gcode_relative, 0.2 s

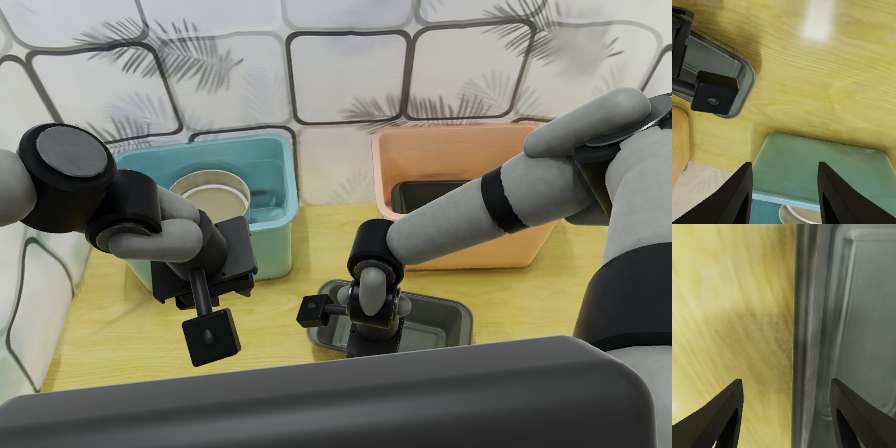R 301 -82 80, -1 -1 -100, 94 -34 -1, 46. L 290 93 296, 15 -14 -98, -14 98 -16, 34. Camera -48 -10 790, 65 -4 -76, -10 -99 -3

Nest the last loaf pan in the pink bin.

T1 G91 G1 X0.7 Y-4.4 Z-15.6 A0.0 B-0.1 C-0.1 S47.8
T2 G91 G1 X0.0 Y0.0 Z0.0 A0.0 B0.0 C0.0 S35.5
